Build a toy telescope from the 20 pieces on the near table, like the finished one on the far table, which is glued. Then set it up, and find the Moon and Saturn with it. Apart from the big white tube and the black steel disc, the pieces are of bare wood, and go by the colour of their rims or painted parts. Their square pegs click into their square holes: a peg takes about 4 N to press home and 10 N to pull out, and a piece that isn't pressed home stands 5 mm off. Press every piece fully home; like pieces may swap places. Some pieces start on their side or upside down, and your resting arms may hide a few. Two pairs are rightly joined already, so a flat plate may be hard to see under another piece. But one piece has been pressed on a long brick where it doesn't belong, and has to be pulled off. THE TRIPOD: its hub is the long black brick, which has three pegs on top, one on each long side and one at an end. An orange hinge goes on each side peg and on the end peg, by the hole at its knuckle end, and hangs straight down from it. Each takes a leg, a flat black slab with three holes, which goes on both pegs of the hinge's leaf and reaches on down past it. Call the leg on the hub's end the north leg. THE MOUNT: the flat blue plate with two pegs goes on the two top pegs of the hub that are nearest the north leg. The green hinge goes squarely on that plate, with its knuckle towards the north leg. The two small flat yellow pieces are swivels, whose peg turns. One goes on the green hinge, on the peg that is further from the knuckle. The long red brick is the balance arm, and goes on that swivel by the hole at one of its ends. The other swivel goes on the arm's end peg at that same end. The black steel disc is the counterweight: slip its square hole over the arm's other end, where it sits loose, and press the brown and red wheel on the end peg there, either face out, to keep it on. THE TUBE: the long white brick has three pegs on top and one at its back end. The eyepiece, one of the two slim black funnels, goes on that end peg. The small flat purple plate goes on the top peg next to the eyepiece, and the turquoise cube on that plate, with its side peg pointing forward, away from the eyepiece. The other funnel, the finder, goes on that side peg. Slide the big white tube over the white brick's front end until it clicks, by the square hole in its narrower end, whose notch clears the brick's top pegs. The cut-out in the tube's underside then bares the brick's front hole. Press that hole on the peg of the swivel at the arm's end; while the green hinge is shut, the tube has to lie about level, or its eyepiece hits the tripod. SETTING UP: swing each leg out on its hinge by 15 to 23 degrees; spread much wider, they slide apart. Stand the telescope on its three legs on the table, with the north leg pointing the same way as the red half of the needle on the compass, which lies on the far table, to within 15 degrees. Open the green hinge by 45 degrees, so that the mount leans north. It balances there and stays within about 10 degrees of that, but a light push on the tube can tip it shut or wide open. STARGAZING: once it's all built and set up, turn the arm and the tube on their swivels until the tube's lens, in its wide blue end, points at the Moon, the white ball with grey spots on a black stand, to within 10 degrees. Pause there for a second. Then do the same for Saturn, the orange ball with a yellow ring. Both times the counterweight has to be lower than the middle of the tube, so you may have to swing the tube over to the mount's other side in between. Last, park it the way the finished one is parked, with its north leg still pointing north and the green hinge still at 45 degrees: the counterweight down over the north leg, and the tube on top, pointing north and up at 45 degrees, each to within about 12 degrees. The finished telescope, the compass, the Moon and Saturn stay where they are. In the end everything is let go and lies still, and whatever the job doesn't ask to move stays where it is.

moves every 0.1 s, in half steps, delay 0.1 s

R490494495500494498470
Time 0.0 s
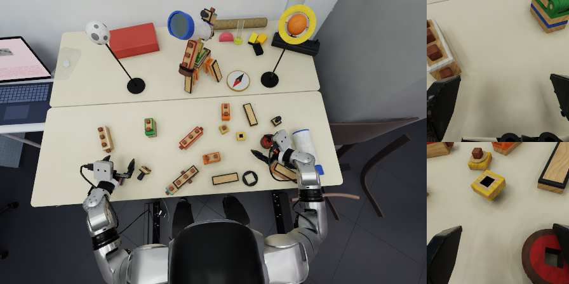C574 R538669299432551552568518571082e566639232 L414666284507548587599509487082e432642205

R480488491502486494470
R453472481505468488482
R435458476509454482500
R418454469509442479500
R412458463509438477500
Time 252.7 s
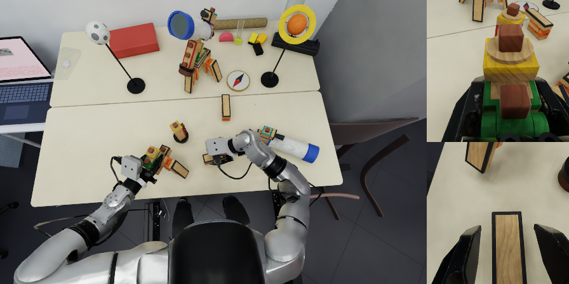C574 R492661284431570483477500597048e553631258 L452645284541537583591488460031e420596219

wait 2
R490516497
R482530495
R482538493
R488538493
R494526496
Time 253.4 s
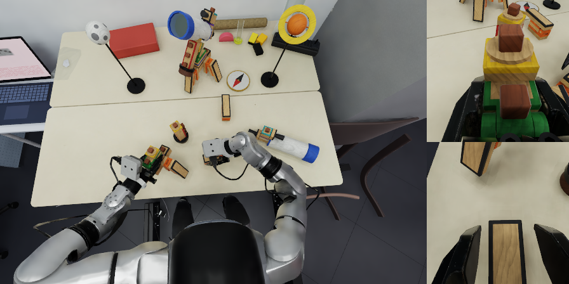C574 R489664284430570484477499597048e551633258 L452645284541537583591488461031e420596219

R496520494
R500514494498500498492
R500512494496500498492
R502510494
R502508494
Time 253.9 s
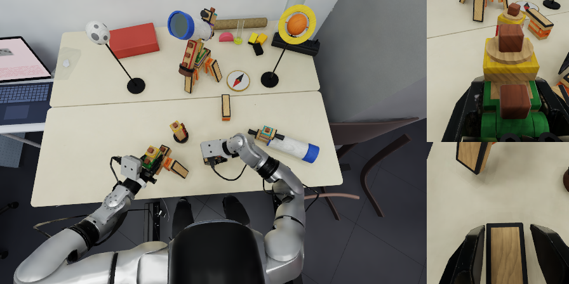C574 R488666284430570485477499597041e550634257 L452645284541537583591488461031e420596219

R502506494
R502506494
R502506494498500500480
R502504496498500500480
R500502498500500500489
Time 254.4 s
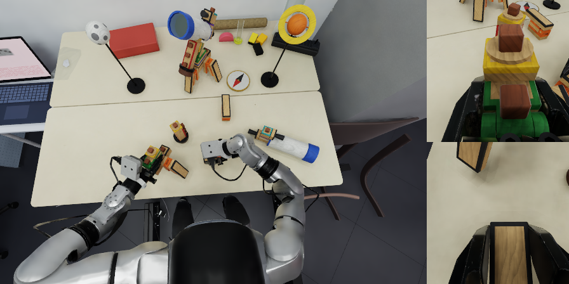C574 R488667283431570484477500597032e550634257 L452645284541537583591488461031e420596219

R500502498500500500490
R502502500500500500490
R500502498500500500490
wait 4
R502488506504502500490
R503476514508504500490
R508468539528512502490
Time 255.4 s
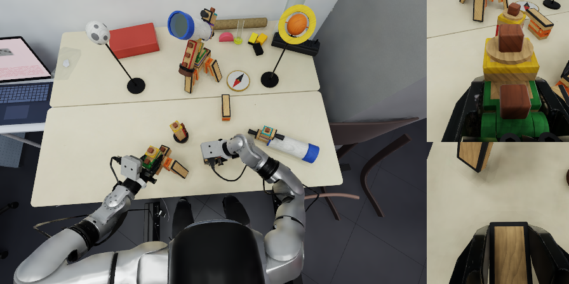C574 R489667283431571485478499598031e550634257 L452645284541537583591488461031e420596219

R509460561546518503490
R514458577562522504490
R517458581566524506490
R518454575566520508490 L502496500502498498490
R514450565562516508490 L502490502504496496490
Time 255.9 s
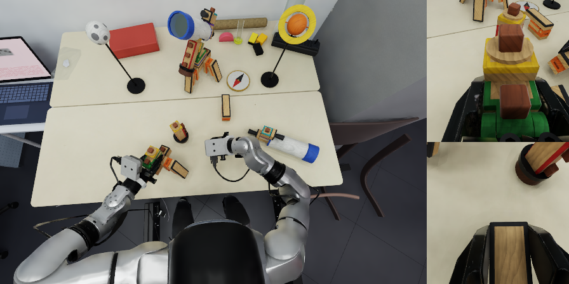C574 R492662295431570518492468594031e554634255 L452645284541537583591488461031e420596219

R513444557560514507490 L502470504515490491490
R513440551560514507490 L508452506523486485490
R513432545564512510490 L511430511531478478490
R516424541567512512490 L515418515536476474490
R514416529569508514490 L521412517538476466490
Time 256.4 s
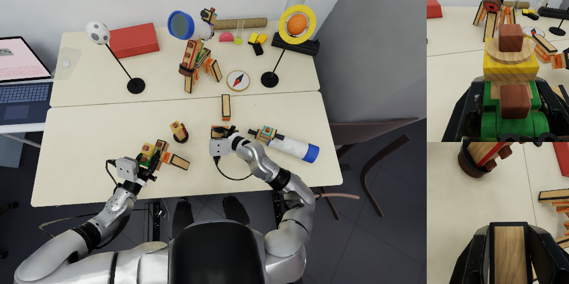C574 R496654305432552551504433574031e558636250 L451637286532522592595485471031e420597219

R511410519571506514490 L525410517538476464490
R508406504571502516490 L533408518536480462490
R506406494571500516490 L537408518534482460490
R505406478569498518490 L545414521531486458490
R504408464569494520490 L551420519529488458490
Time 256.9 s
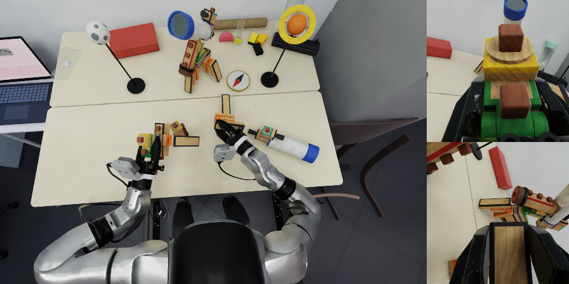C574 R499639307431515571515408535031e562638243 L456620292514491599591462484031e419610222

R503412446569490522490 L561426522525492457490
R502416436567488522490 L569430522521496455490
R501424420565484524490e520494469 L579440523517502457490
R501430412563480526490e518492471 L583452525511506457490
R501448410553478523490 L585466525506510464490
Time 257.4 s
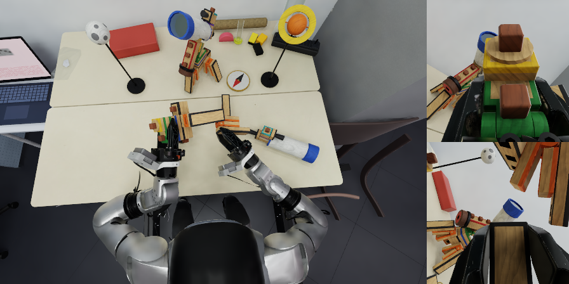C574 R500624296428472564530405492031e565639235 L471606298503474597570432479031e430633239

R499458414545476523490 L583474525506512468490
R500468436533482516490 L571484520503512476490
R499474454527484514490 L563486516503512480490
R497482476516490509490 L546484509505510486490
R497488490510492505490 L536484504507510490490
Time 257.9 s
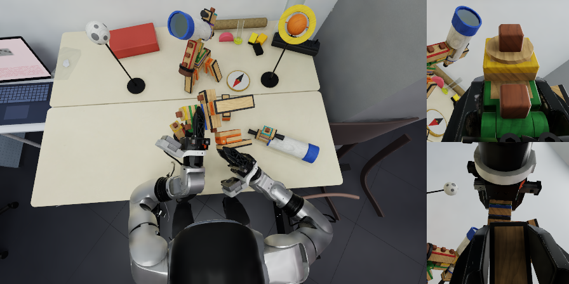C574 R501617282427447544545415472031e567638232 L487603304505474597551418475031e448639251

R498490496506496502490 L520486499506506496490
R498494498 L514486495506506498490
R500496496 L512484493506504498490
R500496496 L511484491508504498490
R498496496 L510484493506504498490
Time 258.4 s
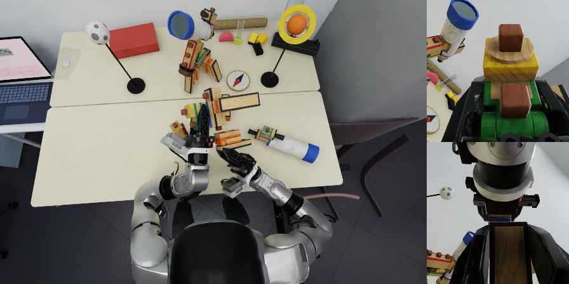C574 R501616282427445541546416470031e567638232 L489603305506474596549416475031e450640252

R498496498 L509484490508504500490
L506486492506502500490
L506490492
L504494496
hold
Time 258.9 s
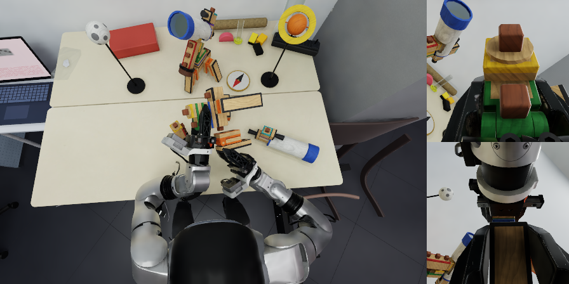C574 R500616281427445541547417470031e567638232 L490602304507471596548417472031e451640252

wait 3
R500498502
R502498506498500502490
R498496506
R496496508
R501500510
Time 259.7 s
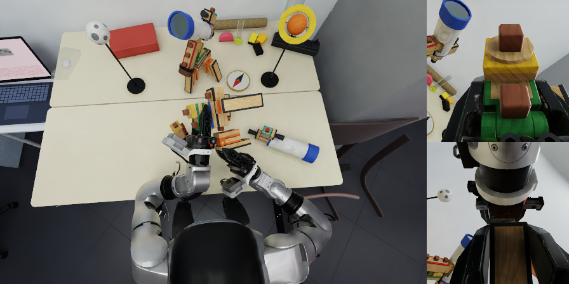C574 R500615282427444540547417470031e567638233 L490602304507471595548417471031e451640252

R505504510
R506502508
R504494504
R502494504
R502498506
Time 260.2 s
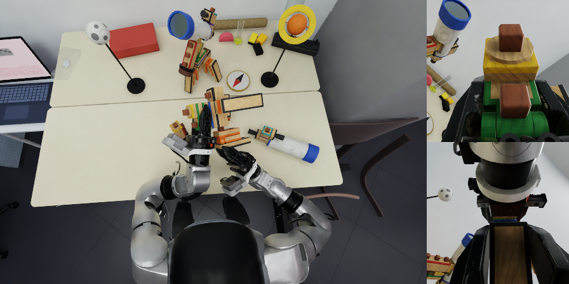C574 R500615283427445540547417471031e567638234 L490601304507471595548417471031e451639252

R502500506
R502498506
R502498504
R502498504
hold
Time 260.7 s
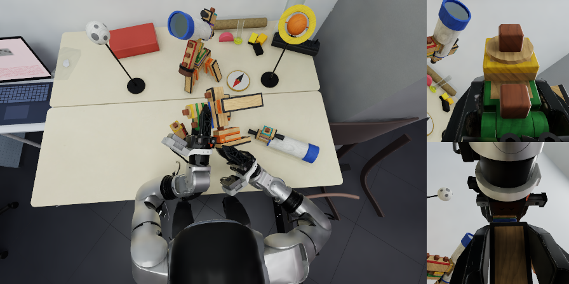C574 R500615283427445540547417471031e567638234 L490601304507471595548417471031e451639252

hold
hold
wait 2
R503496510502502500490 L504504498498502500490
R505492518502504500490 L508506498498504502490
R507490522502506500490 L508508496
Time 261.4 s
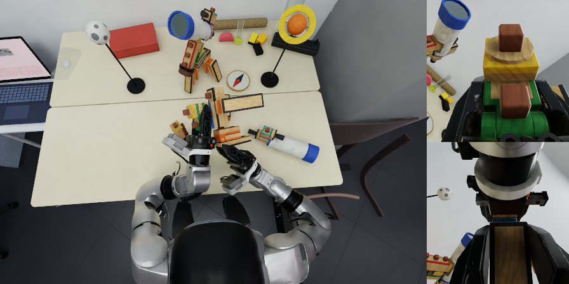C574 R500614284427444540547417471031e566638234 L490601304507471595548417471031e451639252

R509490523502506502490 L512510497496504504490
R509492519502506502490 L510510497496504504490
R509492517502506502490 L510508497496504504490
R509492515502508502490 L512506497
R507494510502506502490 L508504496500502502490
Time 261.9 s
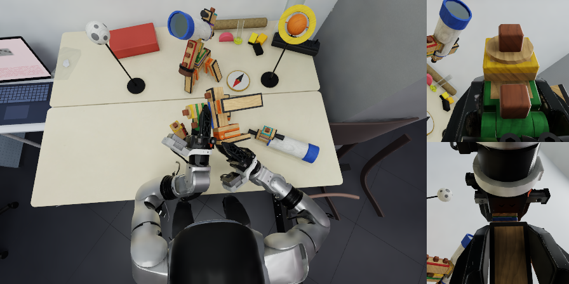C574 R500614285427445539547417471031e566638236 L490602304507471596548417471031e451639252

R504496504502504500490 L504500498
R502498500502502500490 L502498498500500500490
R498500496500500500490 L498496500500500498490
R498500496
hold
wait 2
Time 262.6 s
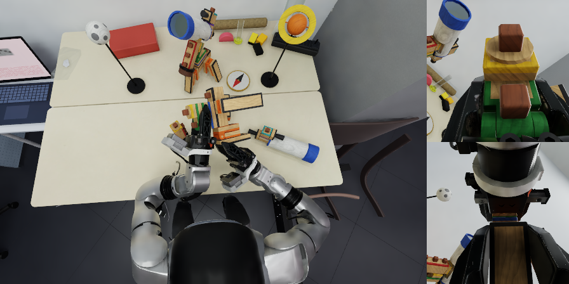C574 R500614285427444540548417471031e566638236 L490601304507471595548417471031e451639252

hold
hold
R498500498496508504490
R496500498490518505490
R496498500485526509490
R494496500486528507490
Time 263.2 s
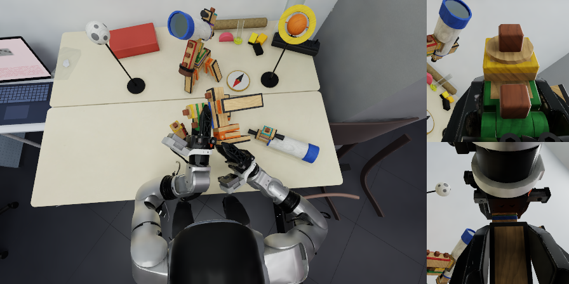C574 R500614285432444547548417472031e564640233 L490602304508472596548417472031e451639252

R494496500486528507490
R494498500486528507490
R496500498490518503490
R496500498496508500490
hold
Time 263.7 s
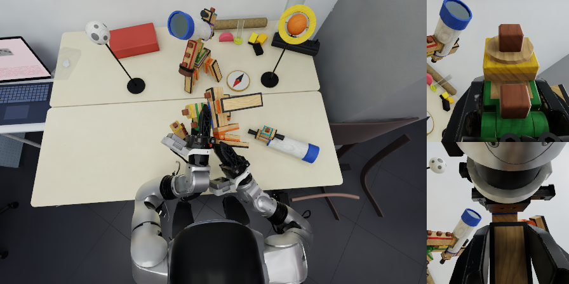C574 R499613285445446563548417472031e558647229 L490601304507472596548417472031e451639252

R496502498
hold
hold
hold
R498500498500500500518
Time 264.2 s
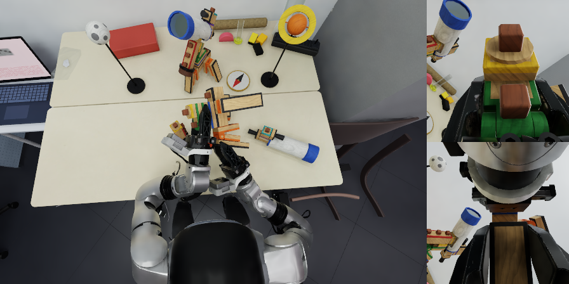C574 R499613285445446564547417471031e558647229 L490601304507472596548417472031e451639252

R500500500500500500518
R500502500500500500513
R498502500
hold
hold
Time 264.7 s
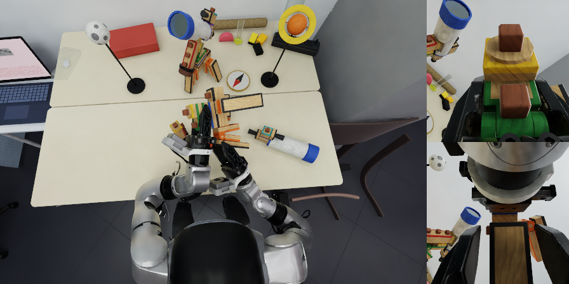C574 R499613285445446564547417471048e558647228 L490601304507472596548417472031e450639253

hold
R508508492 L492488502500500506490
R515514485500498500500 L484478501497502512490
R526528498494500504500 L468464502491506521490
R533530514491502510500 L458458504484510527490
R535534552481506515500 L450472503482512531490
R533534580477508519500 L452492501480514533490
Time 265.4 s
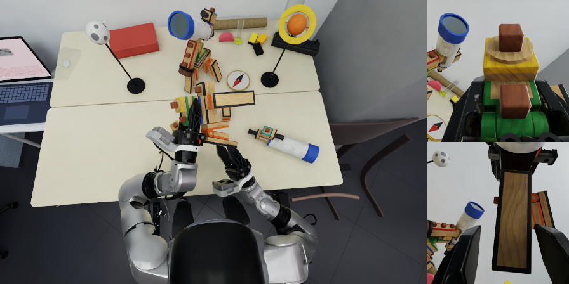C574 R503618285447448566549417473048e560646226 L483595304513476596559424473031e441630253

R530532600473510522500 L456514501482512529490
R530534604471510524500 L460526502485512525490
R528534600469512522500 L474526500489508515490
R527534594469512522500 L480518501493506510490e482502469
R528540608462514528500 L494504500e497512488
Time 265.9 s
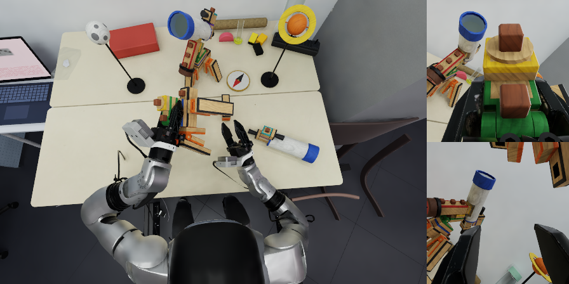C574 R508625305459454579560421485048e555647235 L474598304523491597572435476031e426621243

R531548624454516535500 L490500501
R531556626448518541500 L492494504
R531562618441520543500 L490498503
R528564598439522545500 L490500503
R523562579439522545500 L490500503e506514500
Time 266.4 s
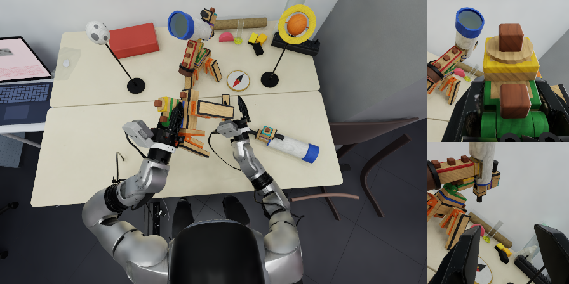C574 R512636329479477595578438503048e544647246 L475598304526491596572436475031e426623242

R515560553441522545500 L494500504e508516502
R510556535441522545500 L496500504
R500554508441520545500 L496498502
R492550492441520545500
R488542471447518543500
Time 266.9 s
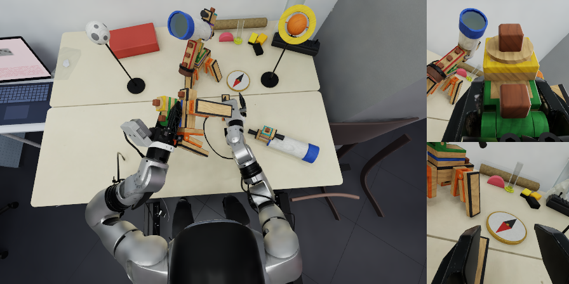C574 R513649337497518598595470509048e532644252 L474599305525492597572435476031e427625242

R482532459454516539500
R480530459464512532500 Le508516502
R483516475479506519500e488500499 Le508516502
R485518479483504515500
R484516491489500511500
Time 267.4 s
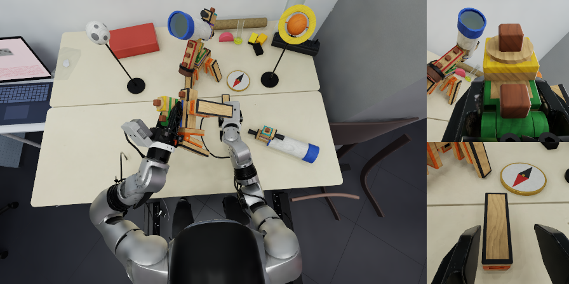C574 R512658330501545589600495502048e526644252 L474599304525491596572435476031e428626243

R480516499493498510500
R488506505
R488496505
R486488503
R486486503
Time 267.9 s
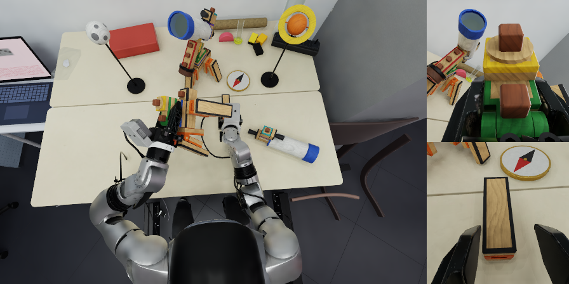C574 R511662329501550586600498500048e526644252 L474598304525491597572436476031e428626243

R486486503
R486486503
R488488503
R492492504
R494496502
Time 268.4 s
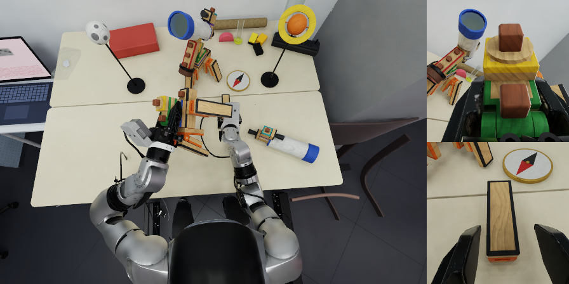C574 R510661329499550587600499501048e526644252 L474599304525491597572435476031e428627243

R496498500
hold
hold
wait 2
R499518516
R498534532
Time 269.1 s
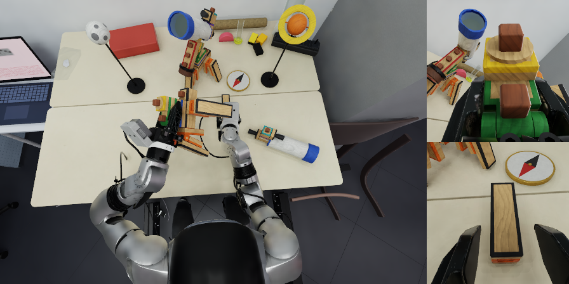C574 R509660329498549587600500502048e525643252 L474599304525491597572435476031e428627243

R500540536
R506538530
R507526518
R507516512
R508506506500502498492
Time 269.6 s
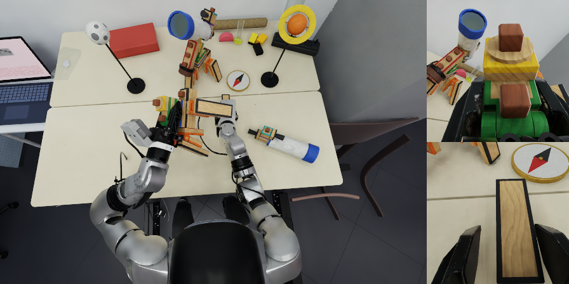C574 R508667335497550587600500503048e525640255 L474599304525491597572435476031e428627243

R508500506500500498492
R508498504500500498495
R508498502
R506500502
R506498502
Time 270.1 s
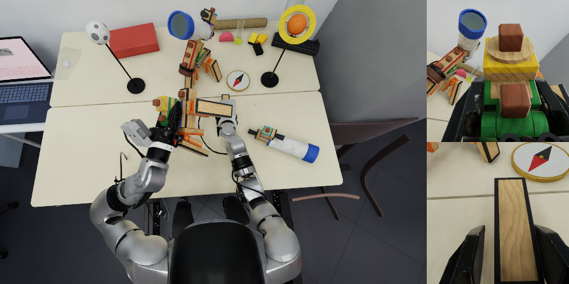C574 R508668335497550587600500503041e525640256 L474599304525491597572435476031e428627243

R506498502502502500480
R504498502502502500480
R502498502502500500488
R500500500500500500490
R500502500500500500490
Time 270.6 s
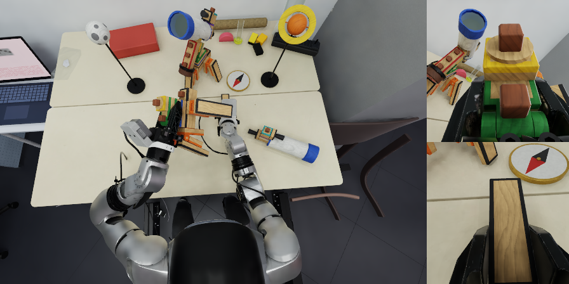C574 R509667336498549587600500502031e525640256 L474599304525491597572435476031e428627243

R500502500500500500490
hold
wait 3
R498498494 L496498504504498504490
R499494488500498498490 L492498506508498506490
R498486472502494496490 L485492509521496515490
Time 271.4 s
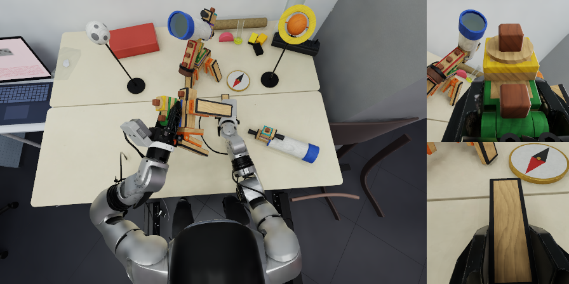C574 R509667335498549587600500503031e525641255 L473598305524491597573436475031e428627242

R498482460504492494490 L479488511531494524490
R497472450510490493490 L482474503540494532490
R497464448516490493490 L488468493544494537490
R495462452524490495490 L493462484546496539490
R492462457530490498490 L493460482546496539490
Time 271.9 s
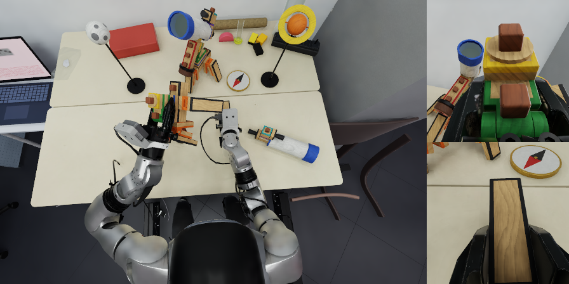C574 R509664326495545589600496508031e528647247 L470595306525472593585460465031e425626238

R492462461532490500490 L493458482546494539490
R490462465534490502490 L491454479546494537490
R490464465536490502490 L491454479546494537490
R490466465536490502490 L489454479546494537490e495496490
R492466463536490502490 L489452481548494537490e496498494
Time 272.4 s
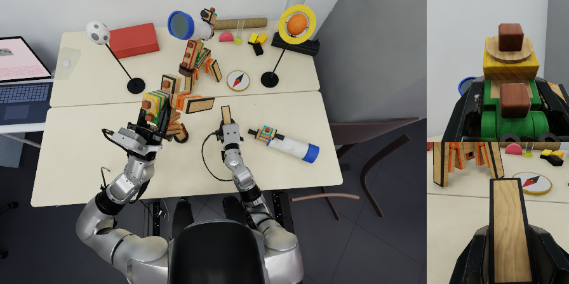C574 R509658318489523597599492513031e534653236 L468587302534452581592499461031e423624235

R490466463536490504490 L487452481548494537490
R492466461536490504490 L489458483546494539490
R492466459538490504490 L491464483544494539490
R494466462536490504490 L497480490540492542490
R496468464536492504490 L500496496535490546490
